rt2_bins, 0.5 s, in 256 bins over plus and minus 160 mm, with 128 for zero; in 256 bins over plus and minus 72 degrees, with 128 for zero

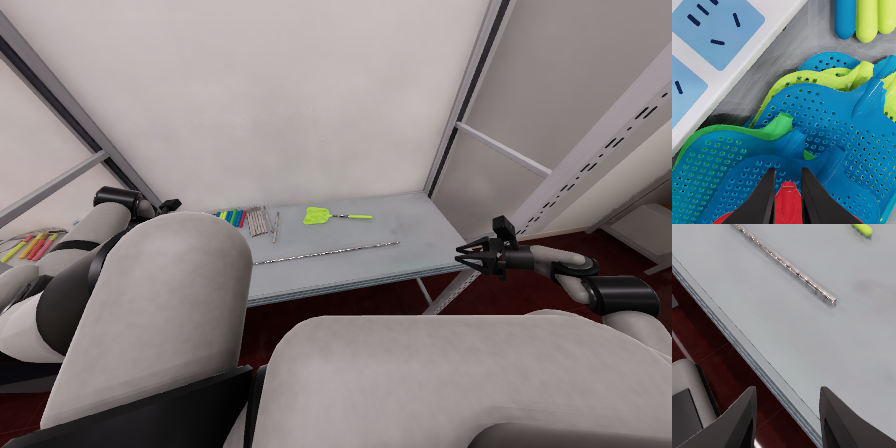R 360 -272 115, 43 75 -50, 87 -50 -1, 31. L 472 572 43, 36 -6 -93, 10 -99 10, 13. Base. Camera 64 62 540, 70 1 -72, 0 -100 -1

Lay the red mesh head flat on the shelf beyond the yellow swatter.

0 128 128 128 128 128 128 168 132 121 140 127 126 127 255 128 128 128
